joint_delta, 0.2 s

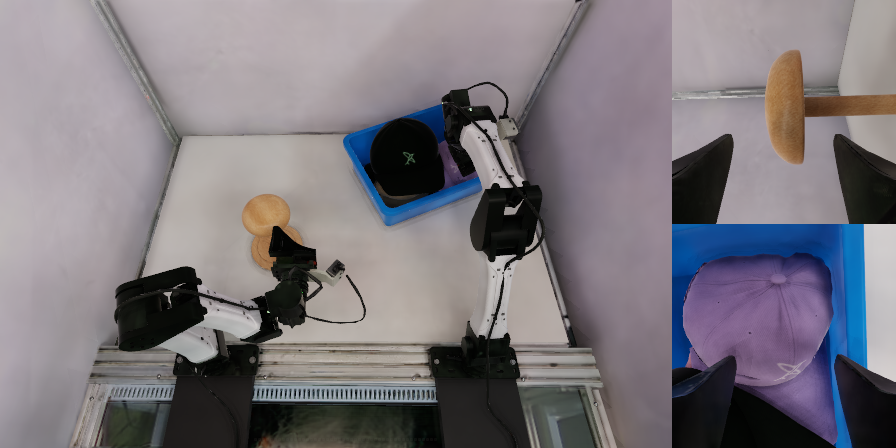R joints 5 124 119 -64 35 74, 502 -331 169, 35 -54 -76, -93 -31 -21, 73. L joints -70 84 15 68 -70 92, 241 146 190, 100 1 -1, -1 3 -100, 75. Camera -177 -7 965, 51 3 -86, 1 -100 -3

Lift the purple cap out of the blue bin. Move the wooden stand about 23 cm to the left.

R489496483551490471499 L546541531523483503499
